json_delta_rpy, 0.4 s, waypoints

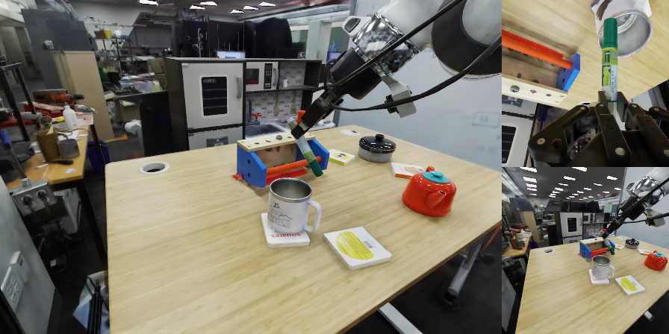R 597 314 219, 50 32 -81, -51 86 3, 18. Camera 247 643 367, 76 -47 -44, -51 -86 4

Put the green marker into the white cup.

{"arm": {"position": {"x": 0.2, "y": 22.4, "z": 4.1}, "rotation": {"roll": 1.7, "pitch": -4.7, "yaw": -0.2}, "grip": 0.01}}
